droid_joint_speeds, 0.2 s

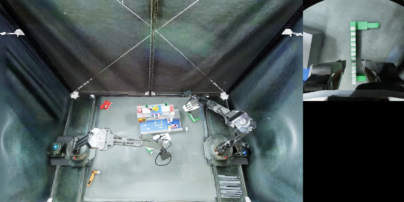R joints -60 4 31 2 54 6, 275 -297 53, 0 0 -100, 41 -91 -1, 28. L joints -1 35 -22 20 77 58, 67 -43 93, 34 -2 -94, 40 -90 16, 37. Camera -204 28 1219, 43 -3 -90, -1 -100 3

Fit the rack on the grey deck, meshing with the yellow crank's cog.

[0.01, 0.01, -0.01, 0.00, 0.00, 0.01, 0.52, 0.27, 0.33, -0.46, 0.33, 0.23, 1.06, 1.00]
